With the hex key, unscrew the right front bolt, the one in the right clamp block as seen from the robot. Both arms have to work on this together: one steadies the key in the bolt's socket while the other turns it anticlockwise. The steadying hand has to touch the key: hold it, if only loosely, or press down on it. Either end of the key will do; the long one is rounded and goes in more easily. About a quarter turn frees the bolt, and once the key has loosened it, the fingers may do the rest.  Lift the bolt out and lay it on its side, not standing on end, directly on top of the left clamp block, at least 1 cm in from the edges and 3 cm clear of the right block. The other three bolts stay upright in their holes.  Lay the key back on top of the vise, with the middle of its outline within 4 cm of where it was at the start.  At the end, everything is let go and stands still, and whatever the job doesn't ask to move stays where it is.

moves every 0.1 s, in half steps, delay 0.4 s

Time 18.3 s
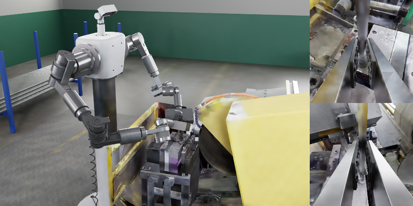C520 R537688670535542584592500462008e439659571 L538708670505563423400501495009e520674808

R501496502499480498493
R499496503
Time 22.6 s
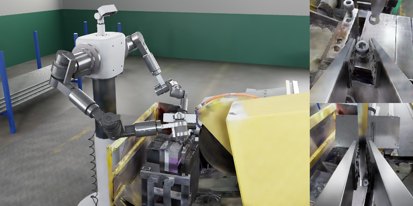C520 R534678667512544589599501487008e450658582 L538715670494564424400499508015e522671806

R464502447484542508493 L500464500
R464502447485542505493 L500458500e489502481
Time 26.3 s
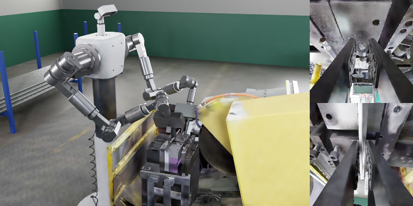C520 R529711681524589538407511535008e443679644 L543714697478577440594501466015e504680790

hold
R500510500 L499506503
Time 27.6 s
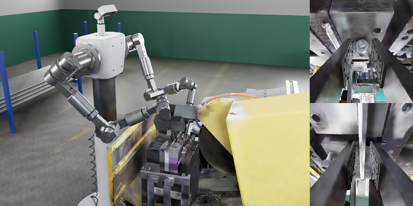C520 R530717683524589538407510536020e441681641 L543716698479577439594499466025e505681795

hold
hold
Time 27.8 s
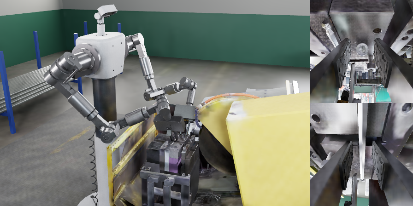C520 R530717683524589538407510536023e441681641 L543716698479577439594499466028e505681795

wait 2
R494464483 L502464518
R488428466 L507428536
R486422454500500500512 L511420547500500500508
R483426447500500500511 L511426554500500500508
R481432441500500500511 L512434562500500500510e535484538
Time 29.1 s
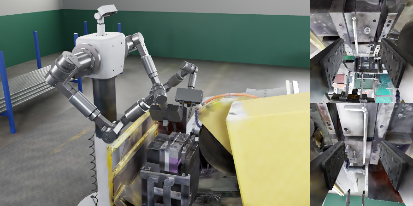C520 R524695667524589538407509535042e448676632 L545694715478577439594500466043e514677804

hold
hold
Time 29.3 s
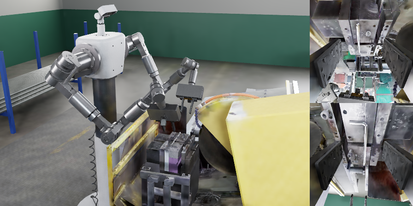C520 R521691659523590538407509535050e449675626 L547690723477576440594501465050e516675809

L494524466509498495493
L489550434517498489493
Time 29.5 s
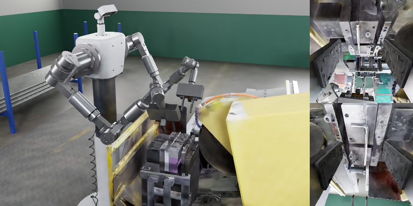C520 R520690657523590538407509536050e449675625 L548689725478577440594500466050e517675810

L485556424519500487489
L485556424519500489491
L485554429519500489490
L486550433517500489492
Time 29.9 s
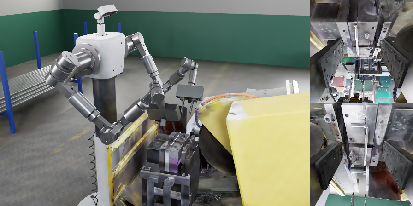C520 R520690657524590538407509536050e449675625 L547693720480580443594499466045e516675806

L489538446514500491494
L491528458511500494495e508486476
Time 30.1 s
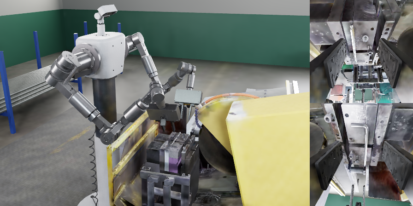C520 R520690657524590538407509536050e449675625 L545699712484585449594497466038e515675800

L496514478e512488493
L501502496
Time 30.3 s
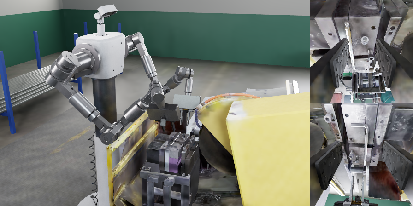C520 R520690657524590538407509536050e449675625 L544705705488589456594496466031e514674793

hold
hold
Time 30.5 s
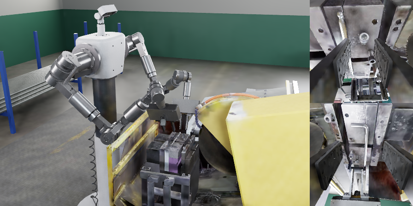C520 R520690657524590538407509536050e449675625 L542709699490591460594495466027e513673789

hold
L501512496
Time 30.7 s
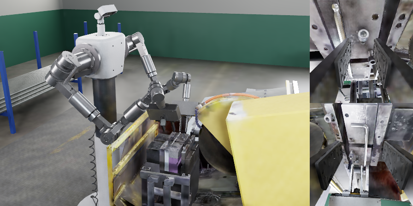C520 R520690657524590538407509536050e449675625 L542710697491592461594495466027e514672788

L501526491
L502526493
L498520494
L499512496e509498514
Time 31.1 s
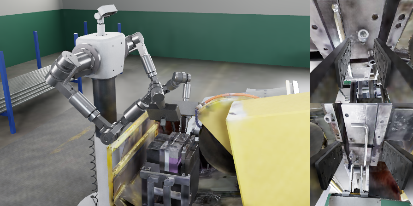C520 R520690657524590538407509536050e449675625 L542711697491592461594495466026e514672788

L499508498e514496516
L501504502499500498474
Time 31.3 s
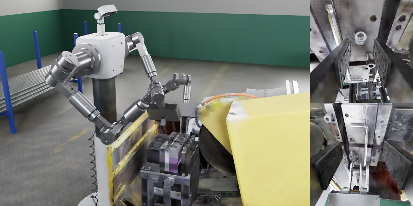C520 R520690657524590538407509536050e449675625 L543713696491592461594495466026e514673788

L501502502500500500474
L500500500500500500487
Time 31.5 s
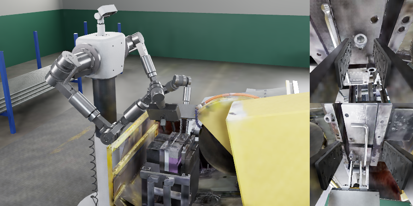C520 R520690657524590538407509536050e449675625 L542715696491592461594495466026e514673788

L500500500500500500487
L500500500500500500487
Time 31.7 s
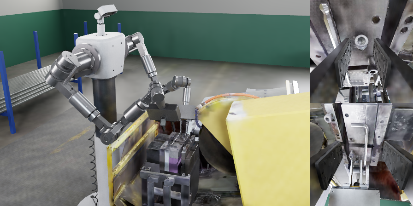C520 R520690657524590538407509536050e449675625 L542716696491592461594494466020e515672789

hold
hold
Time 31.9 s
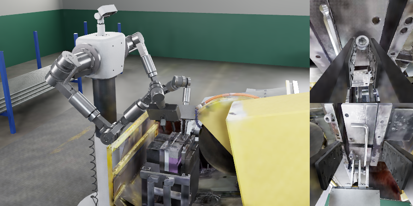C520 R520690657524590538407509536050e449675625 L542716696491592461594494466014e515673790

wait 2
L501496502489500506490
L501492504476500511490
L500494506466500517490
L501496508459502521490
L503500509457500522490
L503502508459500521490
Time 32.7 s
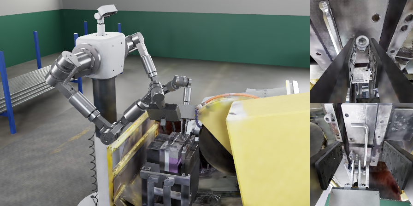C520 R520690657524590538407509536050e449675625 L542715695490590458594495466014e515673791

L500504506471500515490
L499504504482498509490
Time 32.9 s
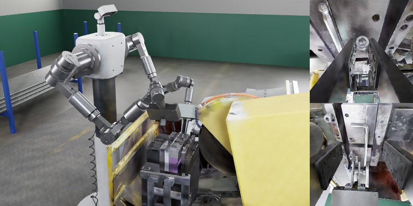C520 R520690657524590538407509536050e449675625 L542714696483581443594496466014e512677799

L499502503491500505490
hold
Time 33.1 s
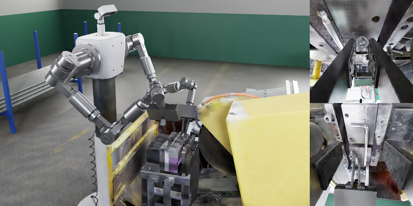C520 R520690657524590538407509536050e449675625 L543714697476569431594498466014e509680805

hold
hold
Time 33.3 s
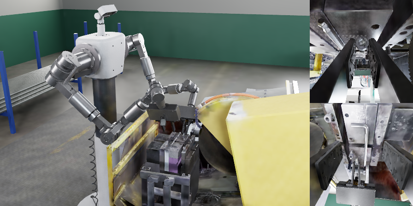C520 R520690657524590538407509536050e449675625 L543715698474561425594499466014e507682808

hold
L502504499
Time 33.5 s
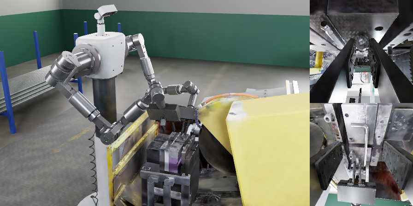C520 R520690657524590538407509536050e449675625 L543715698472558424594500466014e506682808

L502508499
L500506500
L500504500
hold
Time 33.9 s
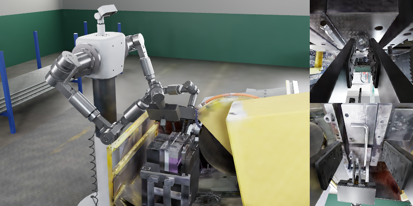C520 R520690657524590538407509536050e449675625 L543715698472558424594500466014e506682808

hold
L500502500500500500514
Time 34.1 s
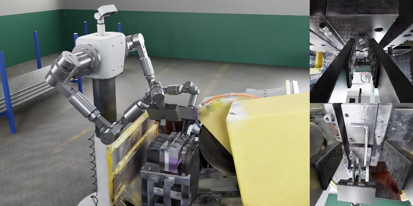C520 R520690657524590538407509536050e449675625 L543716698472558424594500466014e507682808

L500502500500500500510
hold
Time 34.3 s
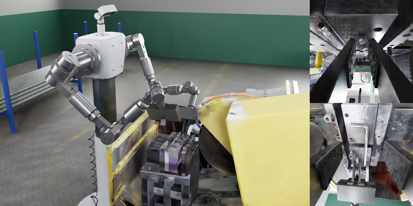C520 R520690657524590538407509536050e449675625 L543716697472558423594500466014e507682808

hold
hold
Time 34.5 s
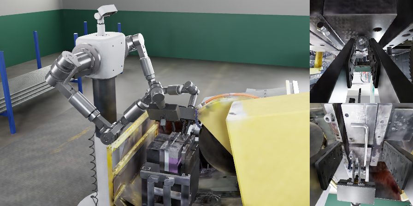C520 R520690657524590538407509536050e449675625 L543716697472558423594500466018e507682808

hold
hold
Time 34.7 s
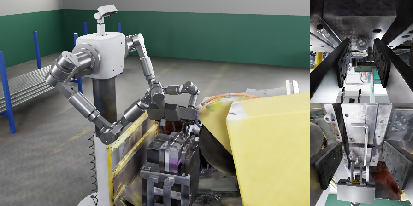C520 R520690657524590538407509536050e449675625 L543716697472558424594500466025e507682808

hold
hold
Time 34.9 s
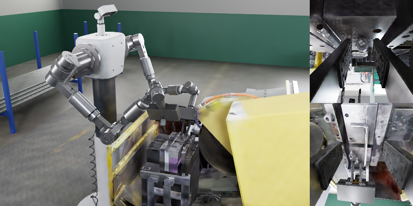C520 R520690657524590538407509536050e449675625 L543716697472558424594500466025e507682808

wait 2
L507472519502500499500
L514446538504500499500
L520442548511500494510
L518444551516500492510
L521446552517500494511
L521446552517500494508
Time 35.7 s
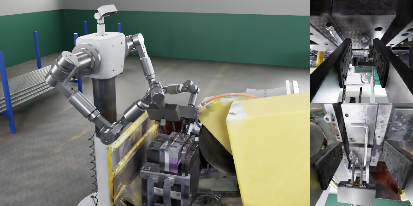C520 R520690657524590538407509536050e449675625 L544713700472559424594500466025e508682810

L522450556514500493510
L524454560512500493508
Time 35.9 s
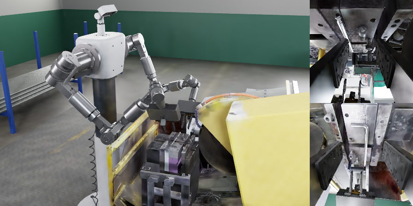C520 R520690657524590538407509536050e449675625 L546706706474563427594500466033e511680812

L514474533508500497500
L505494507
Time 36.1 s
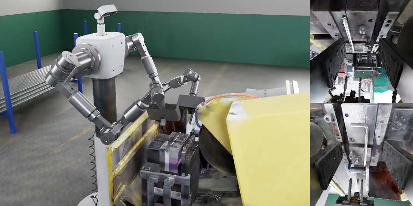C520 R520690657524590538407509536050e449675625 L548700711475568431594501466041e515677815

hold
hold
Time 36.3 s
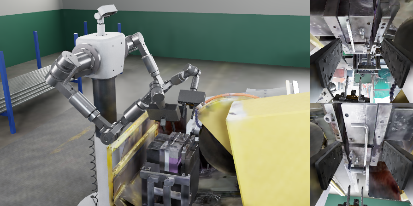C520 R520690657524590538407509536050e449675625 L549696716476572434594500466048e519674816

hold
hold
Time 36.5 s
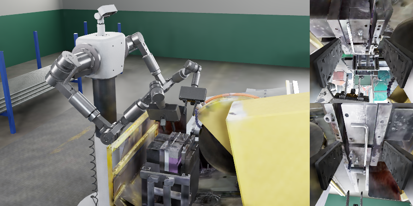C520 R520690657524590538407509536050e449675625 L552693720478574436594499466050e522672818

hold
hold
